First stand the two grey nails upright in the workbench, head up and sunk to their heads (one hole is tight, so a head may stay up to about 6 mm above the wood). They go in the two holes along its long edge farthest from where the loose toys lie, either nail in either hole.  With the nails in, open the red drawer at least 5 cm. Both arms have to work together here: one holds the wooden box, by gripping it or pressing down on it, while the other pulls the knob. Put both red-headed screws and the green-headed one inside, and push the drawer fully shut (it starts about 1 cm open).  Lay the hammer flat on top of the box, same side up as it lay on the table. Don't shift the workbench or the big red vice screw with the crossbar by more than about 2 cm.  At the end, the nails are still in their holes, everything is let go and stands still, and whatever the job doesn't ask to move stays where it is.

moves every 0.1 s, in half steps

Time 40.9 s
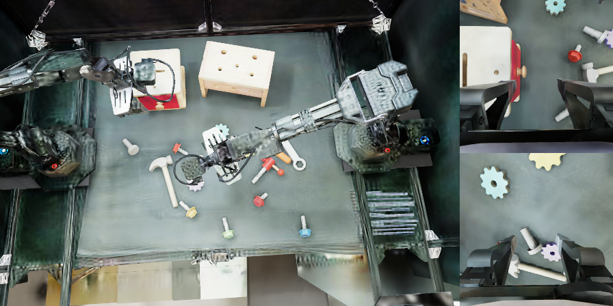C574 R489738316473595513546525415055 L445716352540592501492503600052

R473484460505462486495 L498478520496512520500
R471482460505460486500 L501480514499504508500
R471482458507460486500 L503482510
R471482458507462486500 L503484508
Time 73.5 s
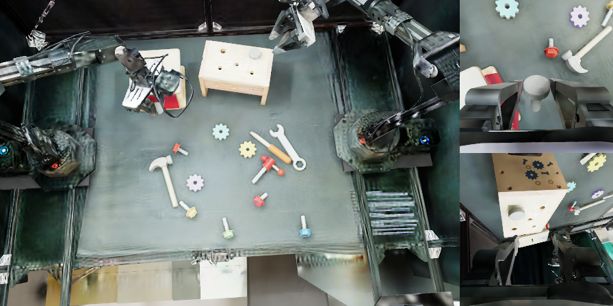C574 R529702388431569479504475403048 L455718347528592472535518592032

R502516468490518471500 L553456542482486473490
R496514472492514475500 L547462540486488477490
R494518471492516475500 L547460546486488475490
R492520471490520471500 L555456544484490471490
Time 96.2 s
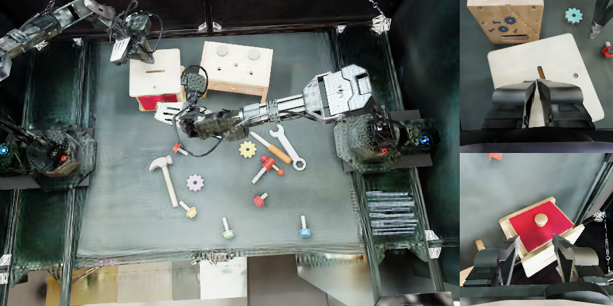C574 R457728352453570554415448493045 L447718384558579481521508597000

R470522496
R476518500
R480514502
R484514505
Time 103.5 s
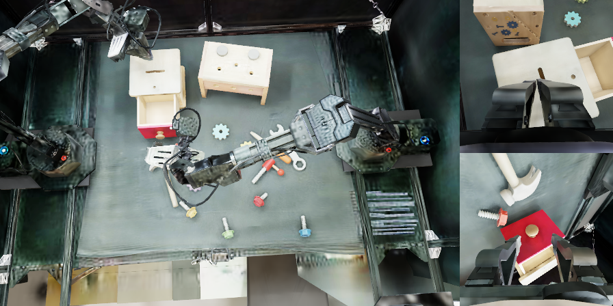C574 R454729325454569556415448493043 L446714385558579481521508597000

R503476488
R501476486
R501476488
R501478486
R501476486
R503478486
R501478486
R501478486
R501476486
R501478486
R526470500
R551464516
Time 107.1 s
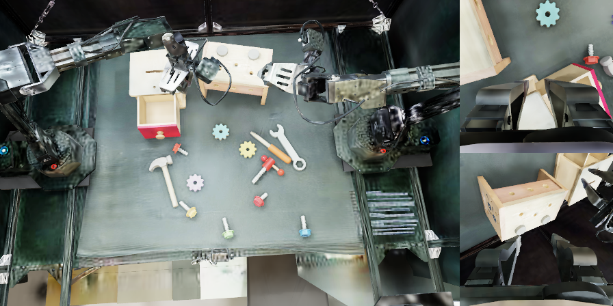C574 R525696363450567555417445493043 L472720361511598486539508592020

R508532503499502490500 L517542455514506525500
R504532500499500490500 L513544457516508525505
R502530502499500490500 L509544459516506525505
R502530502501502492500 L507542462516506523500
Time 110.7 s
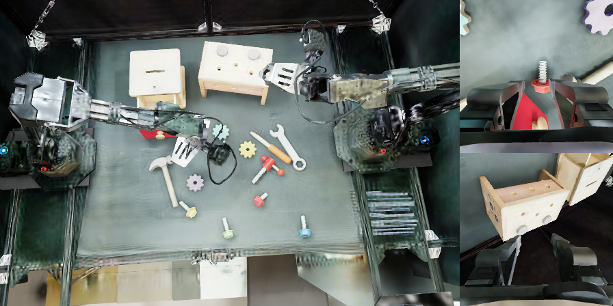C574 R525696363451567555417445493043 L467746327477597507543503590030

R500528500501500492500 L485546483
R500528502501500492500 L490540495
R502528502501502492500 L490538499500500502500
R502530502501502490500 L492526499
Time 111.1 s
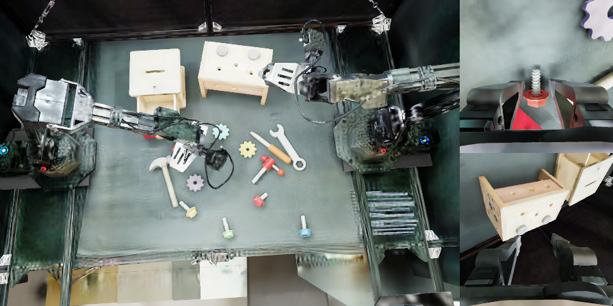C574 R525696363451567555417445493043 L466752326478597507543503590030

R502530502501502490500 L492520501
R502530502499502490500 L494512502500498502469
R500530502499500492500 L494506500500500502469
R500530502499500492500 L494504502500500502482
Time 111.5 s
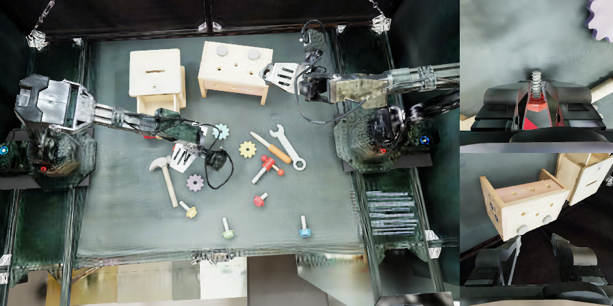C574 R525696363451567555417445493043 L465754326478597507543503590010

R500528500501500492500 L494504500500500502490
R502528502501502490500 L494504500500500502490
R504528504501502490500 L494504500500500502490
R502528502501502492500 L496468504
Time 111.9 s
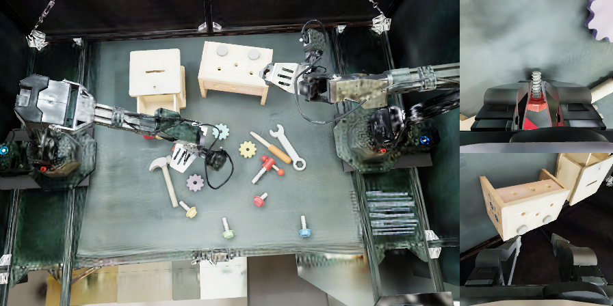C574 R525696363451567555417445493043 L465754326477597507542503591010

R500528502499502492500 L498434506
R500528502501500492500 L496402520500502496490
R500528502499502492500 L495386534500502494490
R500528502499500492500 L498418530500500494490
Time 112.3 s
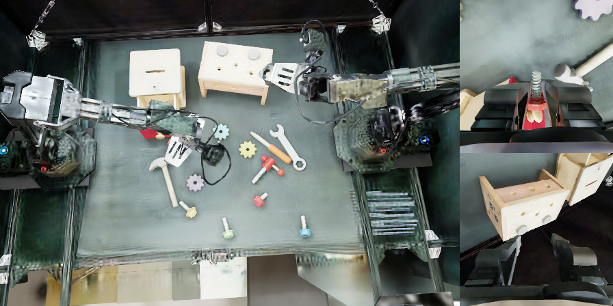C574 R525696363451567555417445493043 L463741328476597507544504590010

R502528502501502492500 L500456522
R502528502501502492500 L503482510
R502528502501502490500 L505486508
R502530502501500490500 L505486508
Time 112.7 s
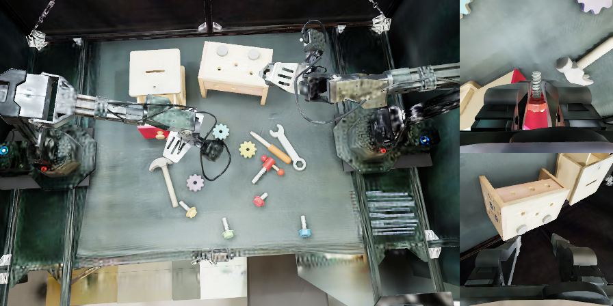C574 R525696363451567555417445493043 L463738329476597507543503590010

R500530502499500492500 L505486508
R500530500499500492500 L506486506
R502530502501500490500 L506486506
R502528502501500490500 L506486506
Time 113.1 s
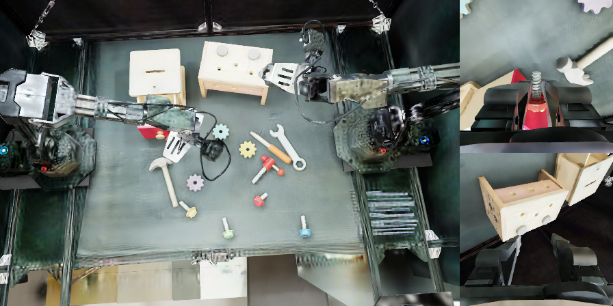C574 R525696363450567555417445493043 L463738329477597507543503590010

R502530502501500490500 L506486506
R502530502501502490500 L506486506
R502528502501502490500 L505488508
R502528502501502492500 L505486508
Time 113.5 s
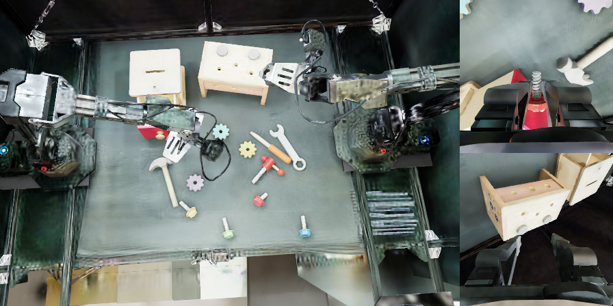C574 R525696363451567555417445493043 L463738329477597507543503590010

R500528502499502492500 L505486508
R500528502501500492500 L506486506
R500528502501500492500 L480458496501496486490
R500528502499500492500 L453430486506494478490
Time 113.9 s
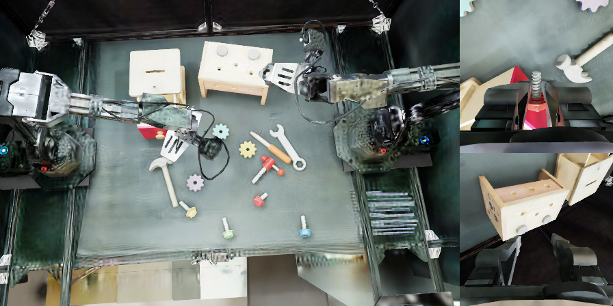C574 R525696363450567555417445493043 L461734329481598508542501591010

R502530502499502492500 L436420495506486472490
R502530502499502490500 L429428505506482472490
R502528502501502490500 L436446529506474474490
R502528502501502490500 L442460550506470478490
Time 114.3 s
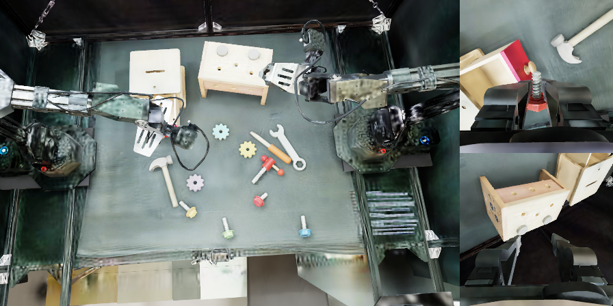C574 R526696363451567555417445493043 L451721331497599510531491595010

R500528502501502492500 L460478547505476486490
R500528502501500492500 L468486554503470490490
R500528502501500492500 L469490560503466490490
R500528502499502492500 L488498575505458490490
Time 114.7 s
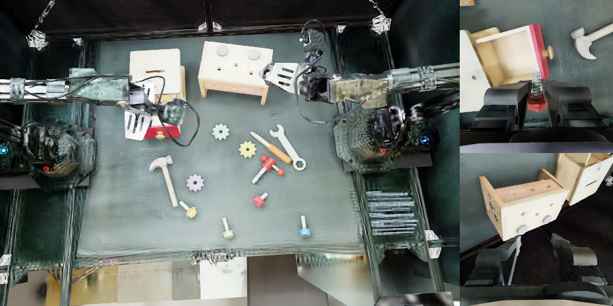C574 R525696363451567555417445493043 L446717341503599513511487599010

R500528502499500492500 L510508581505458492490
R500528502501500492500 L527536566502468498490
R500530502501502492500 L540556553502476500490
R502528502501502490500 L536550533502486502490
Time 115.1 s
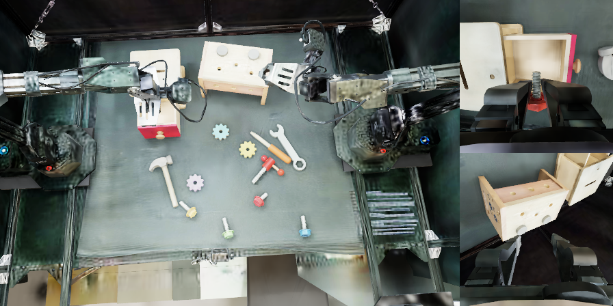C574 R525696363450567555417445493043 L450723351502599515492485599010

R502530502499502490500 L522558524502494502490
R502530500499500492500 L511572519
R500530500501500492500 L505564516
R500530502501500490500 L495572514
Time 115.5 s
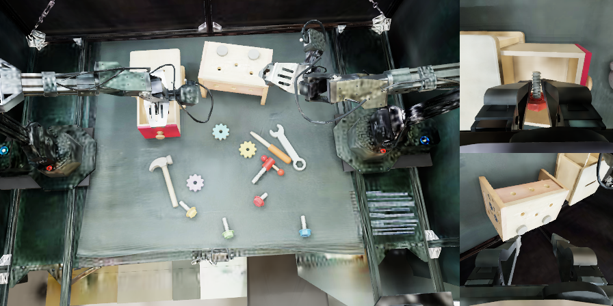C574 R525696363450567555417445493043 L453732353503599516491485598010

R502530502501502490500 L493582512
R502530502501502490500 L491568511
R502530502499502490500 L489560509
R500530500499500492500 L489558509
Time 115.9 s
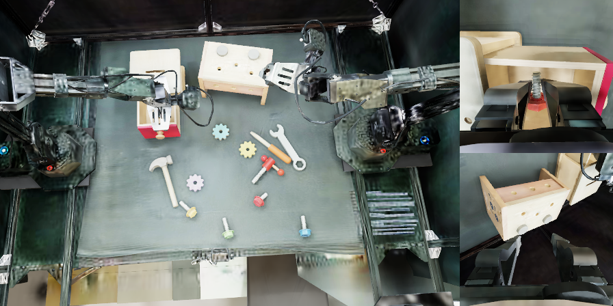C574 R526696363451567555417445493043 L452742355503599516491484598010

R500528500501500492500 L489546507498498504514
R498528500501500492500 L490528505498498504510
R502528502501502492500 L490516503498498504507
R500530502499500490500 L490514501
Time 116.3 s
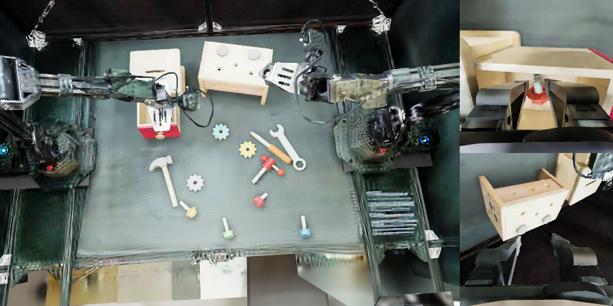C574 R525696363451567555417445493043 L452745355502599516491485598019

R502530502501500490500 L492514501
R502530502499502492500 L492512501
R500528502501502492500 L492474495498498506500
R502528502501502492500 L493432489498500506500
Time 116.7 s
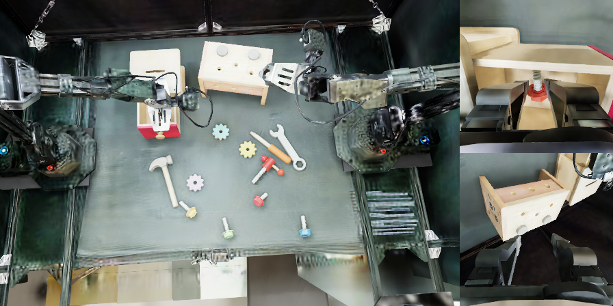C574 R525696363451567555417445493043 L451743355500599515490485598019

R502528502501502492500 L499398484498512504500
R502530502499502490500 L508386479496524500500
R502530500499500490500 L519416455494536498500
R500530500499500492500 L529448438492542495500
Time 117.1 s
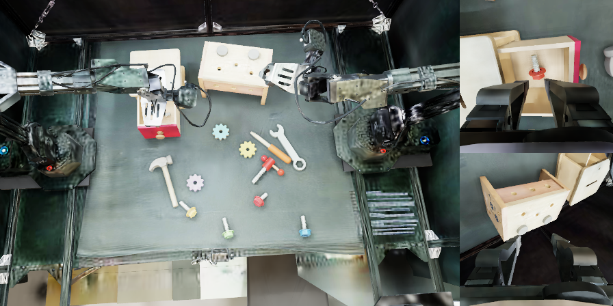C574 R525696363451567555417445493043 L452727350501599512506488599019

R500530502501500492500 L536482423492542495504
R500528502501500492500 L540498419492540493500
R502528502501502490500 L535506434494532496500
R502528502501502490500 L537510435494530496500
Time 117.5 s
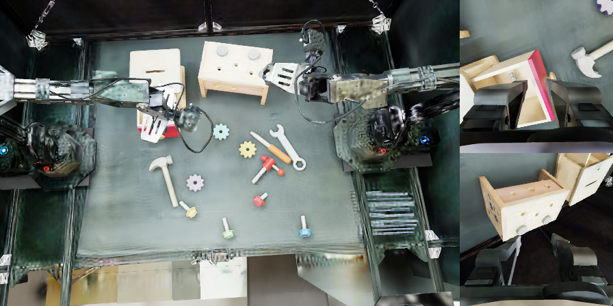C574 R525696363451567555417445493043 L457725338507600507528491596022

R502530502501502490500 L537514431492532497500
R500528502501502492500 L535514434494530498500
R500528500501500492500 L535516432494532498500
R500528502499500492500 L538516429492534497500
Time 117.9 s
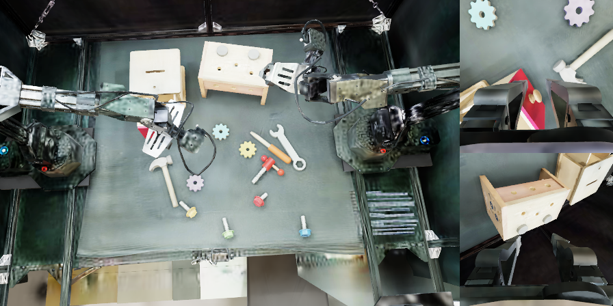C574 R526696363451567555417445493043 L463727326509600502545494589022

R500528500499500492500 L533516434494530498500
R500530502499500490500 L535516430494530498505
R502528502501502492500 L538516427494534498505
R500528502501502492500 L535516434492530497500
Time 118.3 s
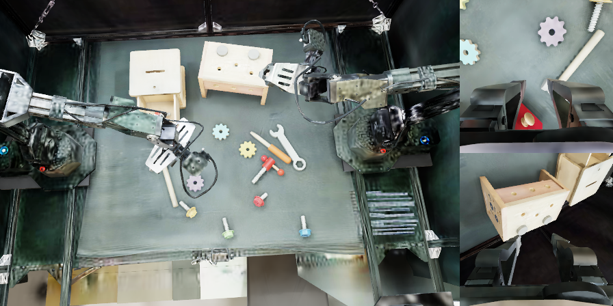C574 R525696363451567555417445493043 L468729315510599497561496579026

R500528502501502492500 L535514432492530495500
R502530502499500490500 L536516426492532497500
R502530502499500490500 L533514432494530498500
R502530502501502492500 L534514428494530498500
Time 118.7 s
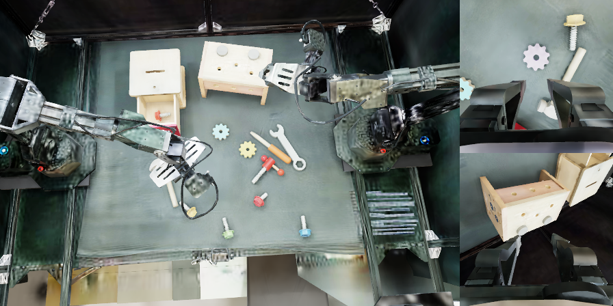C574 R525696363451567555417445492043 L473731303511599491575498566026

R500528502501502492500 L536516426494532496500
R502526502501502492500 L533514432494530498500
R502530502499502490500 L534514428492530497500
R500528502499502492500 L531514430492530497500
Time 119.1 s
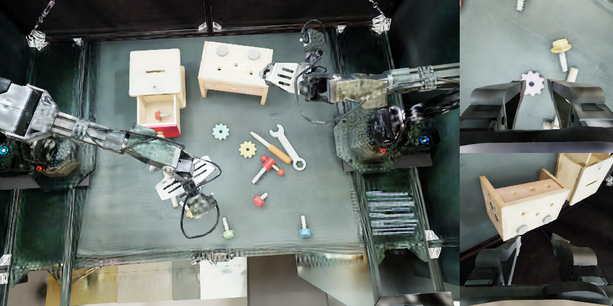C574 R525696363451567555417445493043 L478734292511598485586498551026

R500528502499502492500 L529512434494528498500
R500528500501500492500 L522508454496518498500
R500528500501500492500 L517508461496516498505
R500528502501500492500 L519506465496514498505
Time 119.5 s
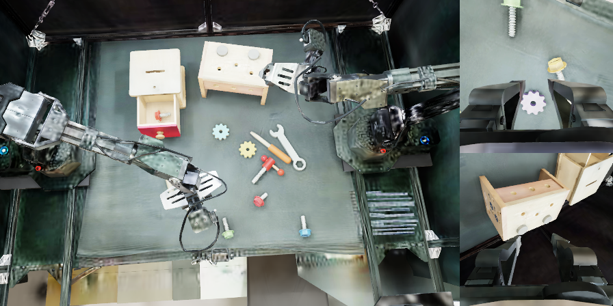C574 R525696363451567555417445493043 L481735284510598482591498540029

R500528502499502492500 L517506465496514500500
R502530502499502490500 L515506467496512500500
R502530500499502492500 L510504473496512500500
R500528502501500492500 L510504475496510500500
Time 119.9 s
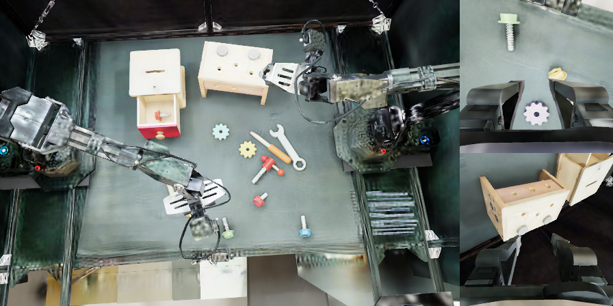C574 R525696363451567555417445493043 L483736280509598480594498534030

R500528502501500490500 L510504477498508500500
R502528502501502492500 L510504479498508500500
R502528502501502492500 L508504477496508498500
R500528502501502492500 L507502483496506500500
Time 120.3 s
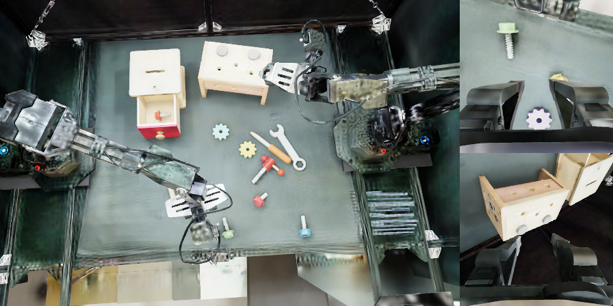C574 R525696363451567555417445493043 L484736277508597479595498530030

R502530502501500490500 L505502486
R500530500499500490500 L505502492
R502528500499500490500 L504502494
R500528502501502492500 L502500494
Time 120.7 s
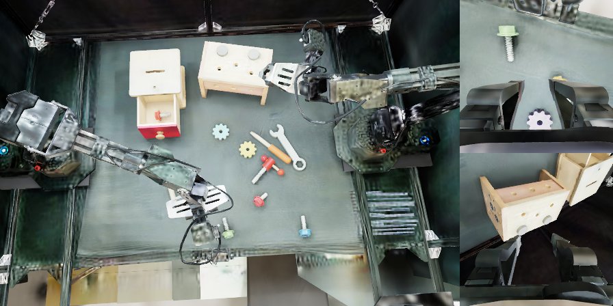C574 R525696363451567555417445493043 L484736277508597478596499529030

R500528502501502492500 L502500494
R500526502501500492500 L502500494
R500528502501500492500 L502500494
R500530502499500490500 L502500494
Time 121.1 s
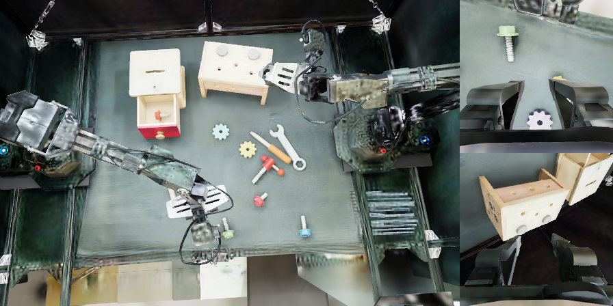C574 R525696363450567555417445493043 L484736277508597478596499529030

R502530500499500490500 L502500494
R502530500501502490500 L500502494
R502526502501502492500 L502500494
R500528502501502492500 L502500494
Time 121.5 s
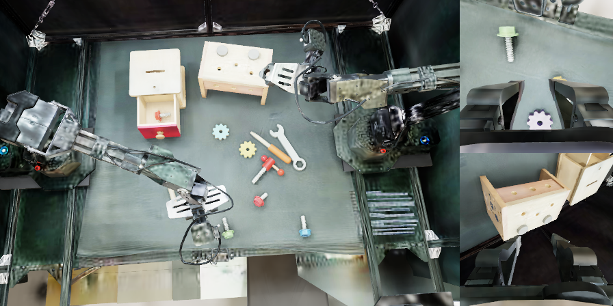C574 R526696363451567555417445493043 L485736277508597478596499529030

R498528500501500492500 L500502494
R500528502499502492500 L500500496
R500528500499500492500
R500528500499500492500 L500502496
R500528500501500492500 L500502496
R500528502501500492500 L502500496
R500528502501502492500
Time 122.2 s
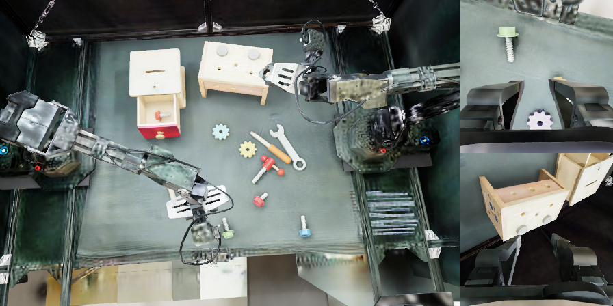C574 R525696363450567555417445493043 L485736277508597478596499529030

R502530502501502490500 L525510482498502500500
R502528502501502490500 L552520470496502498500
R502530500499500490500 L552522470
R500528500499500492500 L554526470494504500500
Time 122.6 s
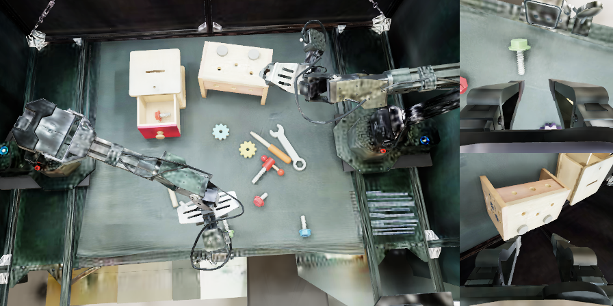C574 R526696363451567555417445493043 L492740273508597476596499528030

R498526500501500492500 L559532466494504500500
R500526502501500492500 L542524477
R500528502501500492500 L527532484
R500528502501502492500 L519544485
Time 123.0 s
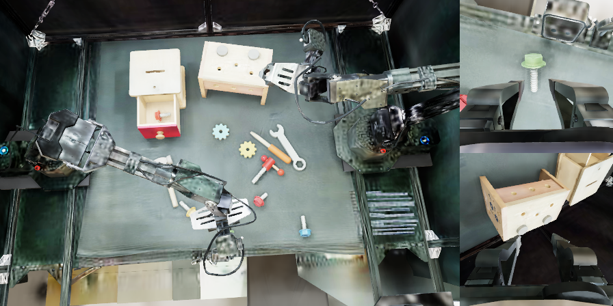C574 R525696363451567555417445493043 L499746269508596474596500527030

R500528502501502492500 L513544487
R500528502501502492500 L507534488
R500528502499500492500 L503518492
R500528500499500492500 L502508496
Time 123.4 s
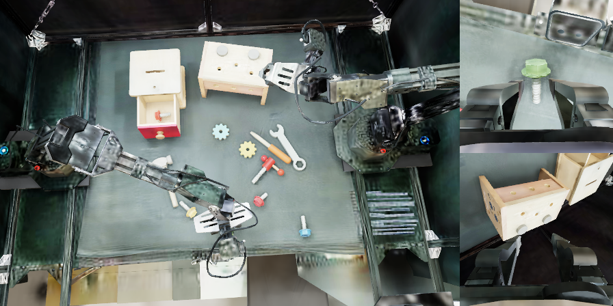C574 R525696363450567555417445493043 L500752268508596474596499527030

R502530500499500490500 L498504496498500500469
R502528502499502492500 L496502498500500500469
R502528502501502490500 L498500500500500500482
R502528502501502492500 L498502500500500500491
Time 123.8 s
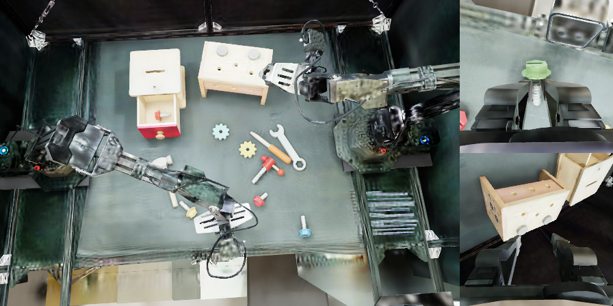C574 R525696363451567555417445493043 L500752267508596474596499527010

R500528502501502492500 L496502502500500500491
R500528502501500492500 L496502500500500500491
R500528500499500492500 L494468506
R500528500499500492500 L495434512
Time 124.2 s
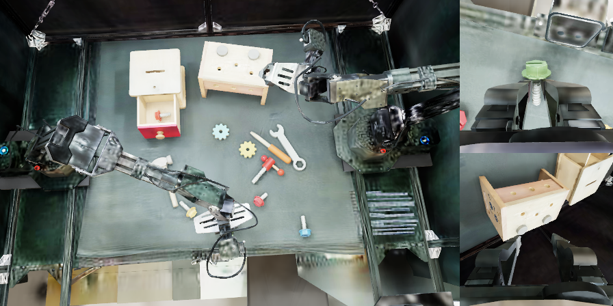C574 R525696363450567555417445493043 L499751267507596474597500526010

R500530500501502490500 L488404525
R500528502501500490500 L491378533498498494491
R502528502501500490500 L496406532498496494491
R500528500499500492500 L502444524498496496491
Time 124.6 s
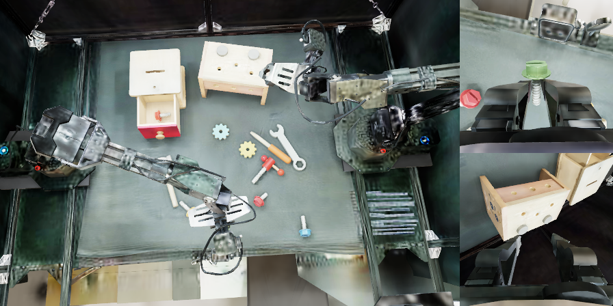C574 R526696363451567555417445493043 L497738270507596474597500525010

R500528502501500492500 L503472514
R500528500501500492500 L504478506
R500528500501500492500 L506480506
R500528502499502492500 L506476506498496496491
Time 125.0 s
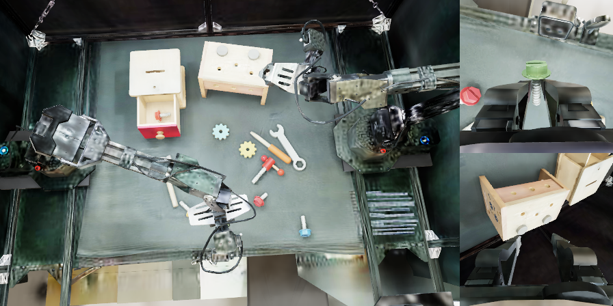C574 R525696363451567555417445493043 L497738271506596474597501526010

R502528502499502492500 L506480506
R502530502499502492500 L506478506
R500530500501500490500 L506478506
R500528502501502492500 L506480506
R502528502501502492500 L506478506
R502530502499500490500 L506480506
R502530502499500490500 L504486504
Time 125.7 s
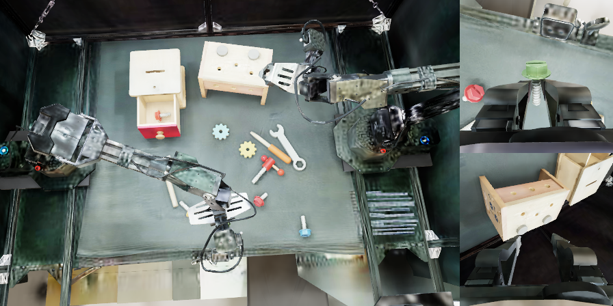C574 R525696363451567555417445493043 L498735271508596473596500527010

R502530500499502492500 L502494502
R500528502501502492500
R500526502501502492500
R502528502501502492500
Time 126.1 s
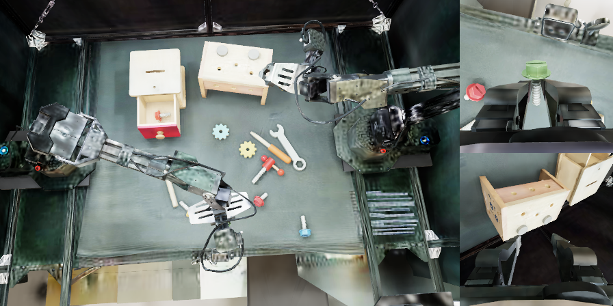C574 R525696363451567555417445493043 L498735272508596473596499527010

R500528502501502492500
R500528502501500492500
R502528500499500492500
R502528500499500492500
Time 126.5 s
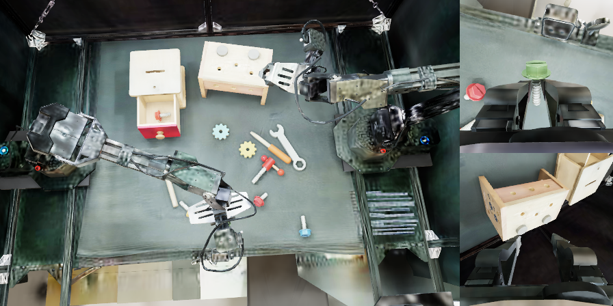C574 R525696363450567555417445493043 L498735272508596473596499527010

R500530500499500490500
R502530502501502490500
R502530502501502490500
R500530502501502490500
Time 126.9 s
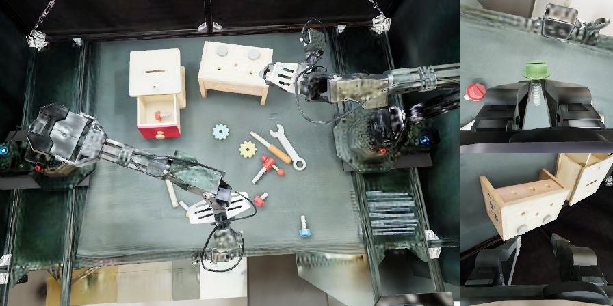C574 R526696363451567555417445493043 L498735272508596473596499527010

R500530502501500492500
R500528502501500492500
R500530500499502492500 L484496527504502500491
R502530502499502490500 L466494550506504502491
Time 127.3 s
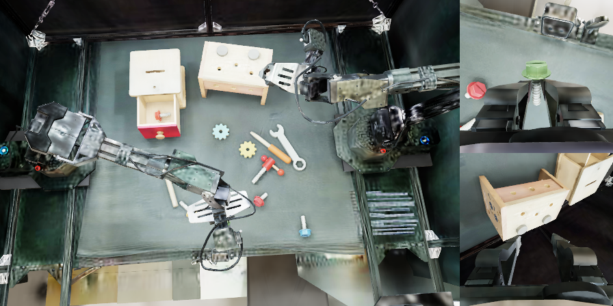C574 R525696363450567555417445492043 L497734273508596474596499526010

R502530502499502490500 L455494571508506503491
R500530502501502492500 L464502555506504504491
R498528502501500492500 L462504555506504504491
R500530500501500490500 L455504559508504505491
